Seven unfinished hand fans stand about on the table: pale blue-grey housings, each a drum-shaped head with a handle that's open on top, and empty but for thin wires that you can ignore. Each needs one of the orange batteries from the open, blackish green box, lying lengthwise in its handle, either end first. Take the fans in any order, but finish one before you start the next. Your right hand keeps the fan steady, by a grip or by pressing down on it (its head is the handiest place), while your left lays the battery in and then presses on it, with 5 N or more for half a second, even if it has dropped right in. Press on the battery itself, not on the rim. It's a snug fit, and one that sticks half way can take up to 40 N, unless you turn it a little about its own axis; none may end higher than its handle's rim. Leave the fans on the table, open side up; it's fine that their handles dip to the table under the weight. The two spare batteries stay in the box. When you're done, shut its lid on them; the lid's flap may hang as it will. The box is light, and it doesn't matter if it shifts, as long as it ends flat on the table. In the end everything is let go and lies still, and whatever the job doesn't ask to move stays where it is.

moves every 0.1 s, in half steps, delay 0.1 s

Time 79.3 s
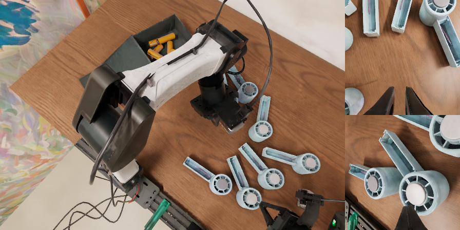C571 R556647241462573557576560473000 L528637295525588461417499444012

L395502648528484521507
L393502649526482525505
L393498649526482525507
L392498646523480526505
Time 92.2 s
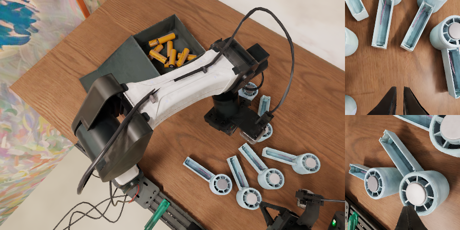C571 R556647241462573557576560473000 L536637288529590466436492424008

L417492643509370524505
L418490647506368525507
L418490650504368526505
L419486652504366526506
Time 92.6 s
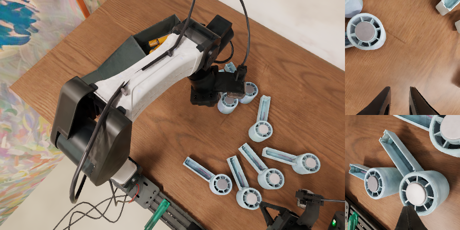C571 R556647241462573557576560473000 L525637310534594490497490401018

L423484658504366526500
L420488657499364526507
L415488657496364527505
L415488648495368526506
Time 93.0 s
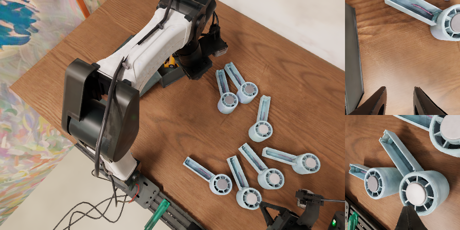C571 R556647241462573557576560473000 L515637332522597506559491420026

L420488642495374524500
L427496627497386521505
L430506615499398517500
L443524582502426514500
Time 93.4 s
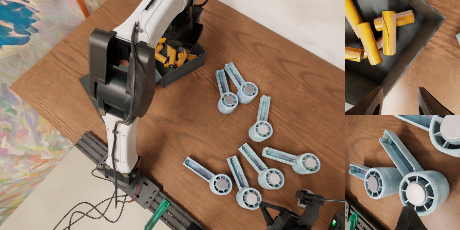C571 R556647241462573557576560473000 L506638353508599507595494468033

L456538553505450513500
L470530528506472511500
L473524516504484511500
L473518507501490512500
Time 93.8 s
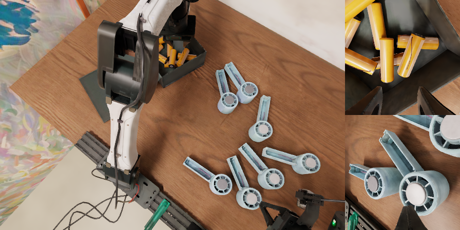C571 R556647241462573557576560473000 L503643360505600508600496492033

L473512507501492512500
L473508507502494510500
L473508507502496510500
L473506507502496510500
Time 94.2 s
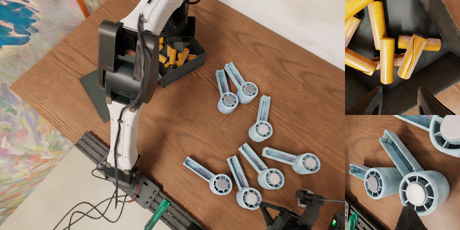C571 R556647241462573557576560473000 L503644360504600507600496494033

L474504508502496510500
L474504508502496510500
L474504508502496510500
L474504508502496510500
L474504508502496510500
L476504509502496510500
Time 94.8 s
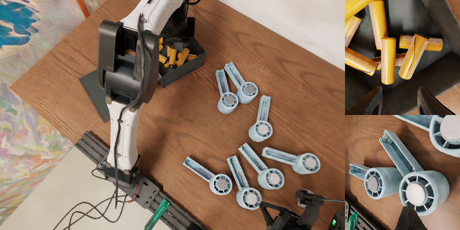C571 R556647241462573557576560473000 L502645360503600507600497494033

L482502505501498507500
L490502502
L495500502
hold
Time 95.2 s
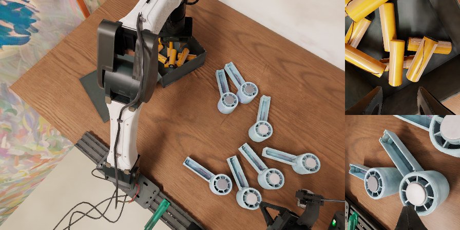C571 R556647241462573557576560473000 L500645361500600508600500495033

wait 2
L496514505502502501500
L494526508502506501500
L491552509499510502500
L490570508498514504500
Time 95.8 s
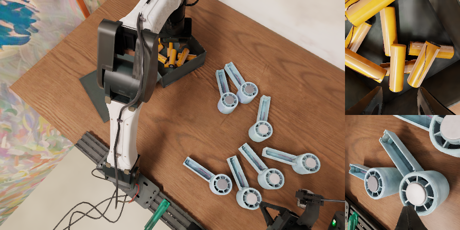C571 R556647241462573557576560473000 L500647362500600510600500495033

L492578503497514503500
L494574495497510503500
L496556494497508501500
L498544495497506501500
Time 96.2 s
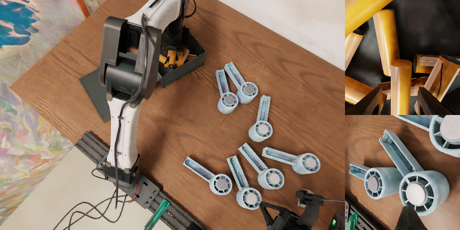C571 R556647241462573557576560473000 L499660363500600510600501491033

L499530497
L499522497
L499512497
L499506497
